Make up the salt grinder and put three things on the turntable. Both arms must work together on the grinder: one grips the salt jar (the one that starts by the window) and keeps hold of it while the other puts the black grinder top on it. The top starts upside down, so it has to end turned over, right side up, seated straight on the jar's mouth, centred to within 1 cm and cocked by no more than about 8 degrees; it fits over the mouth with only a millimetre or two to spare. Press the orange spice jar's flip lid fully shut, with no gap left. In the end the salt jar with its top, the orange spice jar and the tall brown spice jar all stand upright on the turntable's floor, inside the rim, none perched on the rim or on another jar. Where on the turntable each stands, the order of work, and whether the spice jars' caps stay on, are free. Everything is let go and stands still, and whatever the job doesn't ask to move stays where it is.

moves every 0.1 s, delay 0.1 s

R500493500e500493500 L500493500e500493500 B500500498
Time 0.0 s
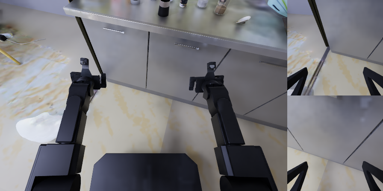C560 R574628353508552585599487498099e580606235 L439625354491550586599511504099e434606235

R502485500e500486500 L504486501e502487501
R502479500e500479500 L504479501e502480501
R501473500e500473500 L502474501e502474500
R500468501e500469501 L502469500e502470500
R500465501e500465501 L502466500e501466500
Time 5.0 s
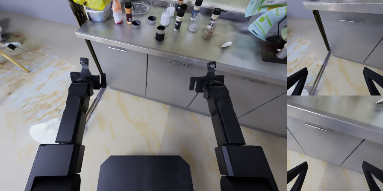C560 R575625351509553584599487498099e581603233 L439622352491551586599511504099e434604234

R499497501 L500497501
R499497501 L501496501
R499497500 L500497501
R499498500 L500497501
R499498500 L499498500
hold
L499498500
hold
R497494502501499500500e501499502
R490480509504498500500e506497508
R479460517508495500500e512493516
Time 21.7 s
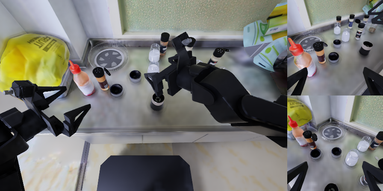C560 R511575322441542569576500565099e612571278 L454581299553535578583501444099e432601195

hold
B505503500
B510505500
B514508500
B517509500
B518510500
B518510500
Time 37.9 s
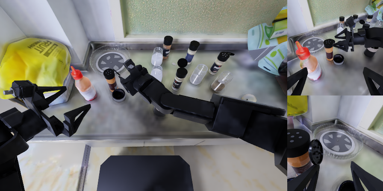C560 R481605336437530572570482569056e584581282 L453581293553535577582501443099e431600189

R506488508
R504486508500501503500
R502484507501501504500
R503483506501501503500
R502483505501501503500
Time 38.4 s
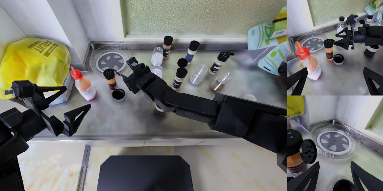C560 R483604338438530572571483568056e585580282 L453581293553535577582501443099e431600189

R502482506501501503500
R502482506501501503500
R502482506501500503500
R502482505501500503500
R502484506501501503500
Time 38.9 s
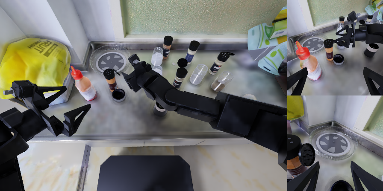C560 R485601339438529573572484568056e586580282 L453581293553535577582501443099e431600189

R500486504501501503500
R499488503
R499489503
R499489503
R499489503
R499491502
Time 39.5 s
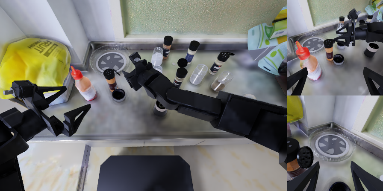C560 R485600339438528573572485567056e587580282 L453581293553535577582501443099e431600189

R498493501
R499496501
R499498500
R499498500
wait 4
R501504491499499499500
R503509483498499498500
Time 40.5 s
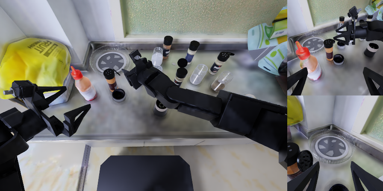C560 R485598339437527573572486567056e587580282 L453581293553535577582501443099e431600189

R500518476497499497500
R499528473495499496500
R491532477494498496500
R487524486496498497500
R490514494
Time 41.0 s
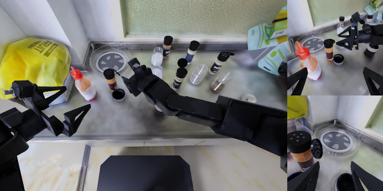C560 R484603333438531572572486568056e587581280 L453581293553535577582501443099e431600189

R492511494
R497510494
R497510494
R497510494
R497510494
R497508495
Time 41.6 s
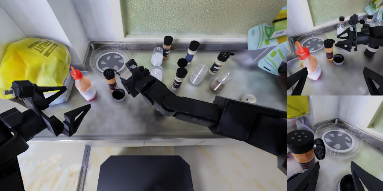C560 R482604333438532571571486569056e585582280 L453581293553535577582501443099e431600189

R498505496
R499502498
hold
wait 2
R497500502
R495499505
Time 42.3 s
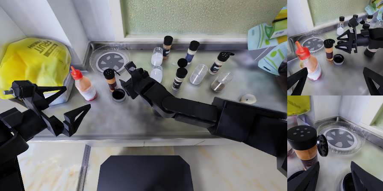C560 R482606332438533571571486569056e584583280 L453581293553535577582501443099e431600189

R494498507
R494496510
R495495511
R496494511
R499492511
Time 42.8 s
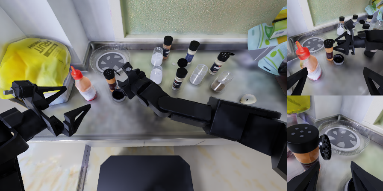C560 R478608333438535570571487569056e581583280 L453581293553535577582501443099e431600189

R501491510
R502489510
R503488510
R504487511
R505487512
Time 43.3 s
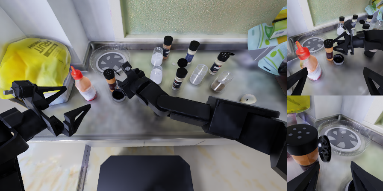C560 R478608334438535570571486570056e581583281 L453581293553535577582501443099e431600189

R507487512
R508486513503502500500
R508485513503502501500
R508485513
R509485514
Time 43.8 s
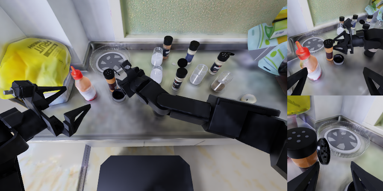C560 R478607335437535570570486570056e581582282 L453581293553535577582501443099e431600189

R511485515
R512486514
R513487513502501500500
R512485512
R512484512503501500500
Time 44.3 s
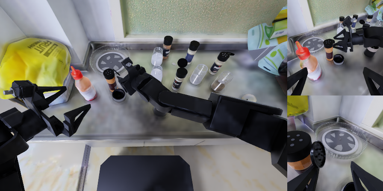C560 R479606337437534570570486570056e582581282 L453581293553535577582501443099e431600189

R511483512503501500500
R511483511503501500500
R511483511503501501500
R511483511503501501500
R511483511503501500500
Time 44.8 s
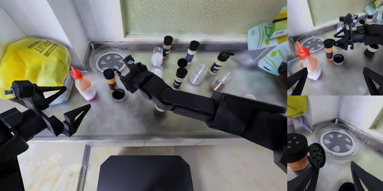C560 R481604337437534570570485570056e584580283 L453581293553535577582501443099e431600189

R510481511503501500500
R510481510503501501500
R510481509503501501500
R511482509503501500500
R511480510503501500500
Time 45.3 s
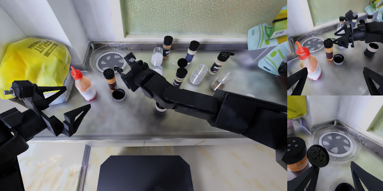C560 R482601338437533570570484570056e585579284 L453581293553535577582501443099e431600189

R510482510503501501500
R508485509503501501500
R508488509
R508488508
R508488508
R508488508
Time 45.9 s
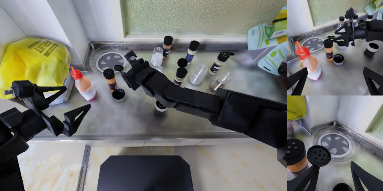C560 R483599339437533571569483570056e586578284 L453581293553535577582501443099e431600189

R506490507
R503493504
R501497501
R501498501
hold
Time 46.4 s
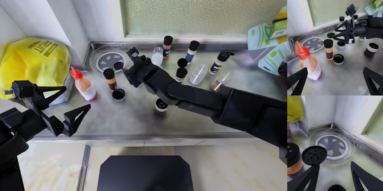C560 R484597340438531572570482569056e587577284 L453581293553535577582501443099e431600189

hold
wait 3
R500497499
R499494499
R499492499
R499491499
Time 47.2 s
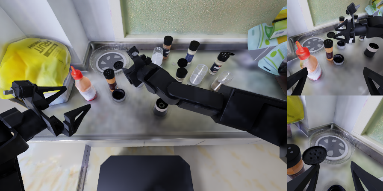C560 R484596340437531571570482569056e587576285 L453581293553535577582501443099e431600189

R498491499501500500500
R498491499
R498492498
R497491498
R495491497
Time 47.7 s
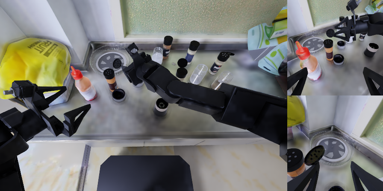C560 R484593339437531571570482569056e587575286 L453581293553535577582501443099e431600189

R495491497
R492491496
R491490495
R490490494
R487490492
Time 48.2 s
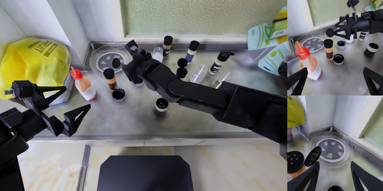C560 R484590339439532573571481568056e587575286 L453581293553535577582501443099e431600189

R485491491
R484491490
R485492490
R484491490
R483492487
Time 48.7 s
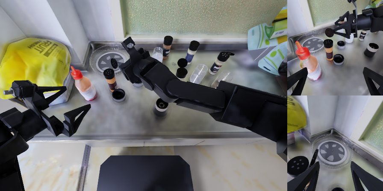C560 R482586338439531573571481567056e585575287 L453581293553535577582501443099e431600189

R482492485
R480496478497498500500
R480498474494499501500
R477503467488501503504
R478510463482503503500
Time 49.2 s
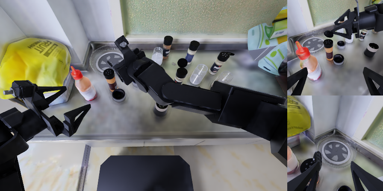C560 R478584332442537573574487565057e580577288 L453581293553535577582501443099e431600189

R478514463483502503505
R482510470488501503500
R488506482494499501500
R490504487497498501500
R493504490
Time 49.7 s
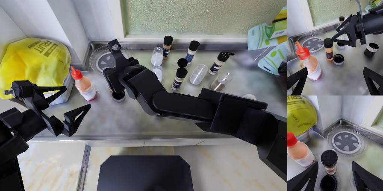C560 R474587324444547569577499563061e573581286 L453581293553535577582501443099e431600189

R493504490
R493504491
R493505491
R493504492
R495502495
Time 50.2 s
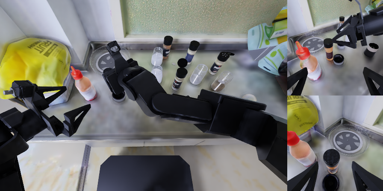C560 R473588322443547567577501564061e573581286 L453581293553535577582501443099e431600189

R498501498
hold
hold
R496499503500500499474
R493496506500500500474
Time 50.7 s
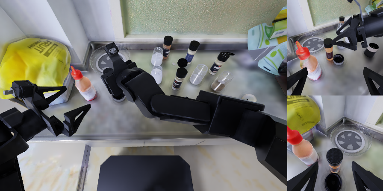C560 R472588322443548567576501565051e571582286 L453581293553535577582501443099e431600189

R491494510501500500462
R493494513501501500479
R494496516501501500487
R493497517
R498502516
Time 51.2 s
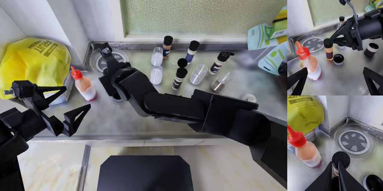C560 R467590323442549565575502566011e568582286 L453581293553535577582501443099e431600189

R501506514
R503507510
R504508508
R504506506
R504504505
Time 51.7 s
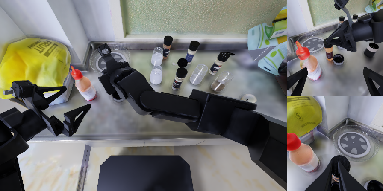C560 R466591325441546566575500566011e567582286 L453581293553535577582501443099e431600189

R505504505
R505504506
R505504505
R505504505
R505504505
R504504503
R502503502
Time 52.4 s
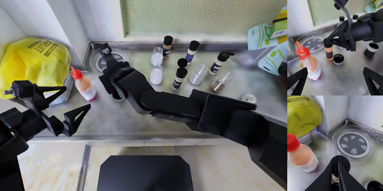C560 R466591326442546567575501566011e567582286 L453581293553535577582501443099e431600189

R502503501
R501503501
R501503500
R501502500
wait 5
R502496501500501499515
R503492502500501499515
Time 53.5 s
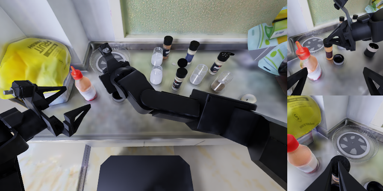C560 R467591327442547567576501565015e567582286 L453581293553535577582501443099e431600189

R503487502501500499525
R501483502501498500517
R500483502502498501540
R501484502503499501534
R501485502504499501522
